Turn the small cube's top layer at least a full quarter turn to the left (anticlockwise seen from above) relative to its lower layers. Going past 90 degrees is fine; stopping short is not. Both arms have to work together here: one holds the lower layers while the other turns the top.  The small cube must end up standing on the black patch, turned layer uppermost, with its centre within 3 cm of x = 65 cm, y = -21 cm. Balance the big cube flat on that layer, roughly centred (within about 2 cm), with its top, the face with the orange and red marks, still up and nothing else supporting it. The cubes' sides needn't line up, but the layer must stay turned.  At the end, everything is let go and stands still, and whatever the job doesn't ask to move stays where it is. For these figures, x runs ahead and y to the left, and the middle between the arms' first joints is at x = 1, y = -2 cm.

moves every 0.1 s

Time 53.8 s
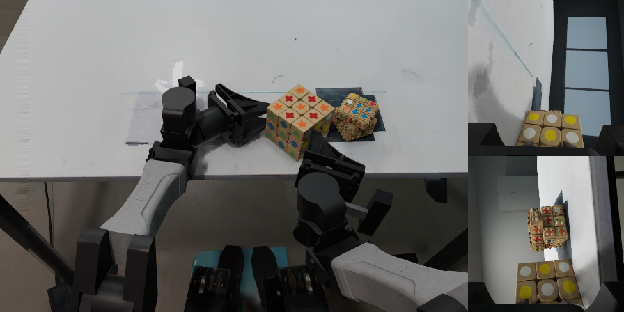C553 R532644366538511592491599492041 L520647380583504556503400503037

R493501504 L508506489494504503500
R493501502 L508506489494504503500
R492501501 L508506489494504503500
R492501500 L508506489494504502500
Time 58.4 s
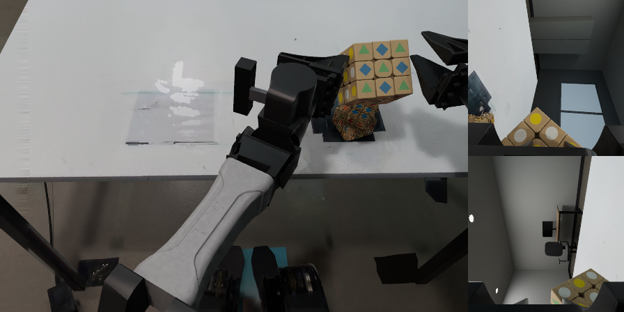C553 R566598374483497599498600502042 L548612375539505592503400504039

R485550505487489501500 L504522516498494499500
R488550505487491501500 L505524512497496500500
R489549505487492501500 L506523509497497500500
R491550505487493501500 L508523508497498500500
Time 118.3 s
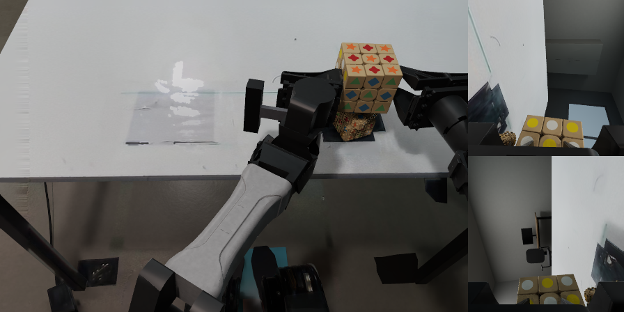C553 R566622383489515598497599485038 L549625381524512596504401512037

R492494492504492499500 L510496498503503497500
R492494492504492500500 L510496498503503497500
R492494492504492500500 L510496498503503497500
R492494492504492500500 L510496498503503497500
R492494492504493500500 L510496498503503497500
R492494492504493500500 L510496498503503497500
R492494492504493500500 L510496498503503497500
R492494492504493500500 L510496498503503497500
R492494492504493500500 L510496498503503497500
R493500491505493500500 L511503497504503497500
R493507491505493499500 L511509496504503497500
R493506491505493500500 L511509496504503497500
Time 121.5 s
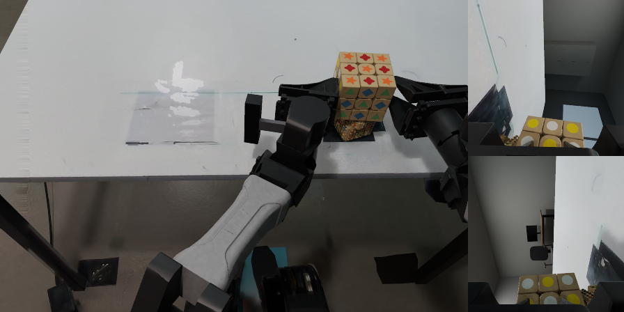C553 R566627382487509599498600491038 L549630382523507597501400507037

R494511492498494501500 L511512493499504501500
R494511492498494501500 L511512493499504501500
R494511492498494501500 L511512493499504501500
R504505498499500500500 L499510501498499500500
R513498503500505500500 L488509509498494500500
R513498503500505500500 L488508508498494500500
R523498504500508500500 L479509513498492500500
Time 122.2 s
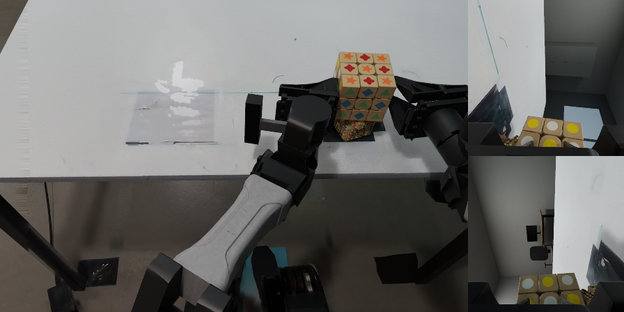C553 R566627382487509599498600491038 L548630382522508597501400508037

R531498505500510500500 L472509517499490500500
R535498505500512500500 L468509519499489500500
R540498505500513500536 L463509521499488500537
R544498505500514500536 L459509523499487500537
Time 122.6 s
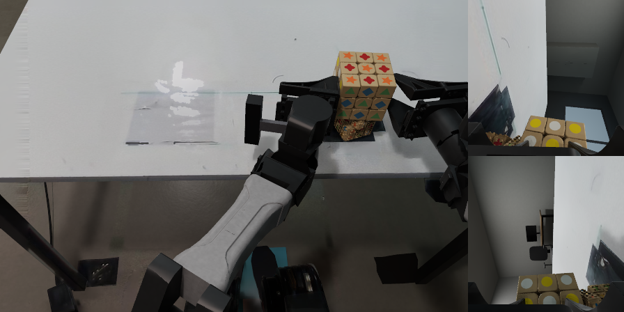C553 R566627382487509599498600490060 L548632382522510597502401510060

R547498504501514500525 L456507524500487500525
R549497505501515500500 L454502526502487499500
R552496505501515500500 L452499527503486498500
R555496505501516500500 L449499528502485498500
R557497504501516500500 L447499529502485498500
R557497504501517500500 L444499530502484498500
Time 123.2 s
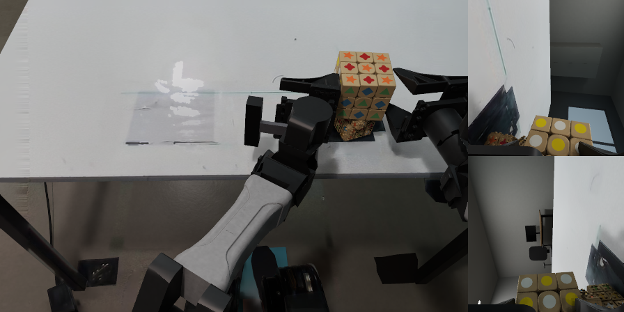C553 R566627382487510599498599490074 L548633382522512597503401511075

R557497504501517500500 L446499529502485498500
R556497505501517500500 L449499528502485498500
R556497505501517500500 L448499528502485499500
R556497505501517500500 L448499528503485499500
R556497505501517500500 L448499528502485499500
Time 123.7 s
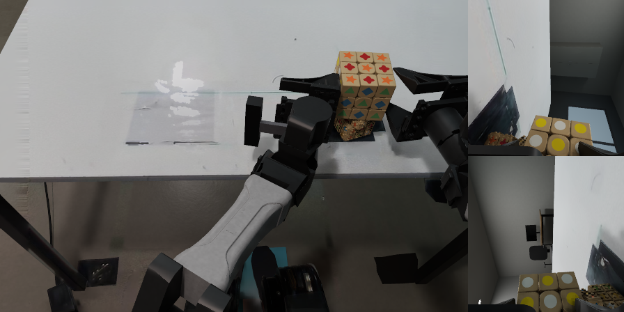C553 R566627382487509599498600490074 L548633382522512597503401511075

R556498504501517500500 L448499528502485499500
R552498504501516500500 L452499526502485499500
R540498503501513500500 L462499521502488499500
R523499503501509500500 L478499512502491499500
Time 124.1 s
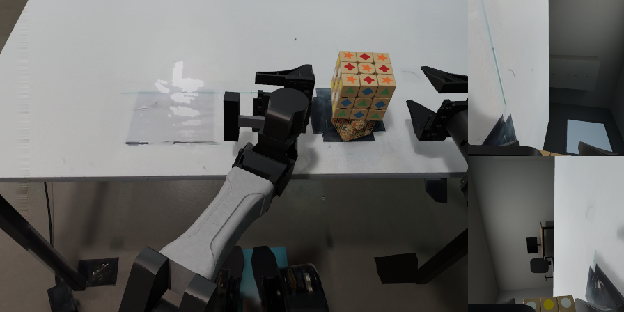C553 R579627383498509600497600491074 L535633390511511599502401511075

R508499502501505500500 L495499503502496499500
L504497498
L509497496
R497502500 L507499496
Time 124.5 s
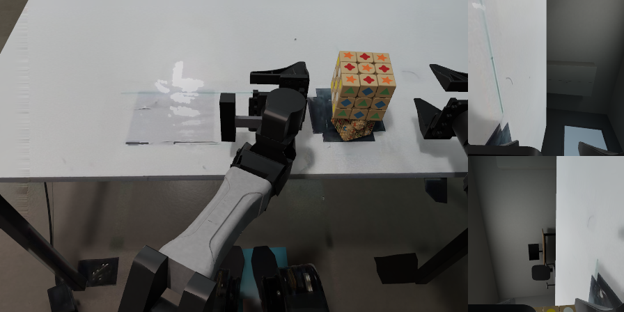C553 R582626384502508600497600492074 L535633390509509599500400509075

R496502500 L502501498
R497503499 L498501500
R498503499 L497502501
R500502499 L498503500
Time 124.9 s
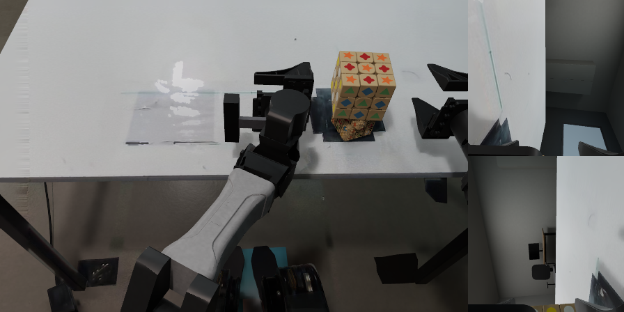C553 R581626384501508600497600492074 L536632389509509599500400509075

R500503499 L498503500
R500503499 L499503500
R500503499 L499503500
R500503499 L499503500
R500503499 L499502500
R500502499 L499502500
R500502500
hold
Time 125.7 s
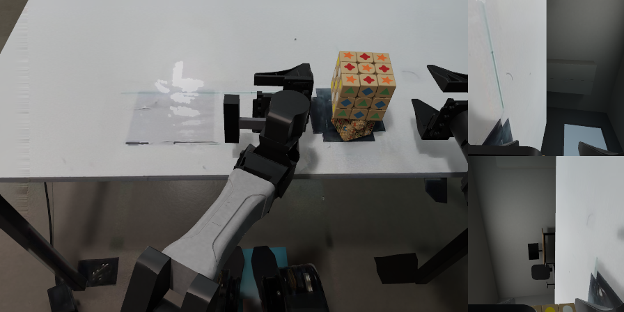C553 R581626384501508600497600492074 L536633389509509599500400509075

hold
hold
hold
hold
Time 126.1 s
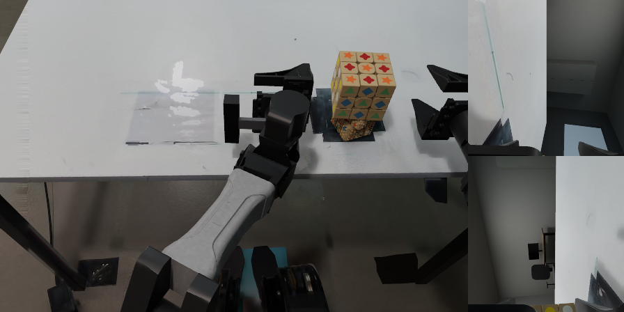C553 R581626384501508600497600492074 L536633389509509599500400509075

hold
hold
hold
hold
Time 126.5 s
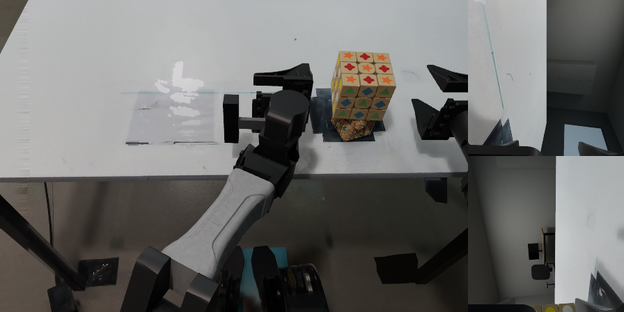C553 R581626384501508600497600492074 L536633389509509599500400509075

hold
hold
hold
hold
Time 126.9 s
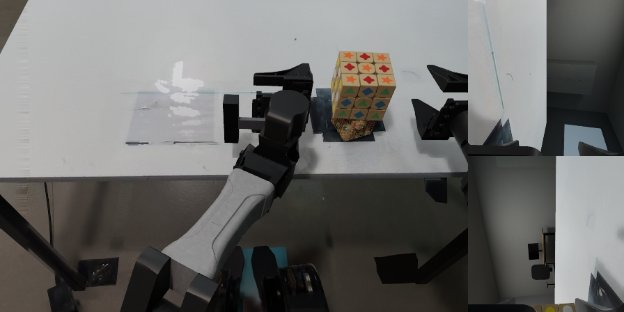C553 R581626384501508600497600492074 L536633389509509599500400509075

done
